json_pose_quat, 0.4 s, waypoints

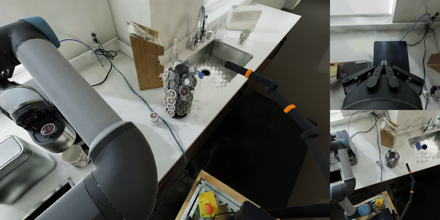R 813 11 445, 43 -7 -90, -16 -99 0, 1. Camera 151 1 817, 33 -47 -82, -81 -58 0
{"arm": {"position": [0.813, 0.011, 0.445], "rotation": [0.016, 0.972, -0.076, 0.222], "gripper": 0.001}}

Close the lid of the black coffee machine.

{"arm": {"position": [0.782, 0.016, 0.460], "rotation": [0.016, 0.971, -0.076, 0.224], "gripper": 0.000}}
